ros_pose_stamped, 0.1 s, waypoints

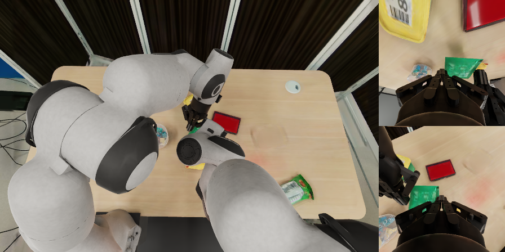R 329 -104 86, 36 -27 -90, -56 -83 2, 1. L 393 -21 86, -43 30 -85, -56 -83 -1, 1. Camera 77 -16 898, 37 0 -93, 2 -100 1
right_pose: {position: {x: 0.3293, y: -0.1036, z: 0.0865}, orientation: {x: 0.931, y: -0.286, z: 0.215, w: 0.076}}
right_gripper: {position: 0.0013}
left_pose: {position: {x: 0.3925, y: -0.0209, z: 0.0863}, orientation: {x: -0.919, y: 0.284, z: 0.261, w: 0.083}}
left_gripper: {position: 0.0014}

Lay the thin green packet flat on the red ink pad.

right_pose: {position: {x: 0.3665, y: -0.1320, z: 0.0884}, orientation: {x: 0.933, y: -0.279, z: 0.215, w: 0.073}}
right_gripper: {position: 0.0002}
left_pose: {position: {x: 0.4228, y: -0.0610, z: 0.0872}, orientation: {x: -0.920, y: 0.276, z: 0.266, w: 0.081}}
left_gripper: {position: 0.0000}
